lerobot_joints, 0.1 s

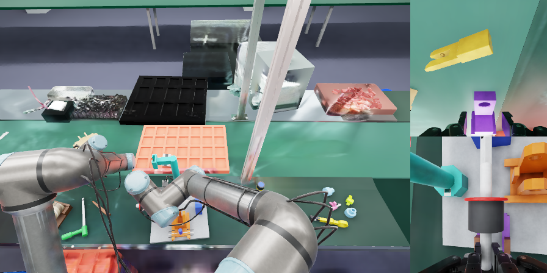R joints 139 -63 98 -134 -99 -50, 360 252 77, 22 3 -97, -96 -14 -23, 16. L joints 101 -52 104 -155 -41 -73, 563 759 38, -1 77 -64, -100 -1 0, 50. Camera -59 10 974, 68 4 -73, 5 -100 0
{"right_j1.pos": 139.3, "right_j2.pos": -63.5, "right_j3.pos": 97.6, "right_j4.pos": -134.0, "right_j5.pos": -98.6, "right_j6.pos": -49.7, "right_grip.pos": 19, "left_j1.pos": 101.5, "left_j2.pos": -51.8, "left_j3.pos": 103.6, "left_j4.pos": -154.5, "left_j5.pos": -40.9, "left_j6.pos": -73.3, "left_grip.pos": 57}

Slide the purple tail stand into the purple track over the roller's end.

{"right_j1.pos": 139.3, "right_j2.pos": -63.5, "right_j3.pos": 97.6, "right_j4.pos": -134.0, "right_j5.pos": -98.6, "right_j6.pos": -49.7, "right_grip.pos": 0, "left_j1.pos": 102.0, "left_j2.pos": -50.6, "left_j3.pos": 103.3, "left_j4.pos": -155.9, "left_j5.pos": -41.1, "left_j6.pos": -72.6, "left_grip.pos": 57}
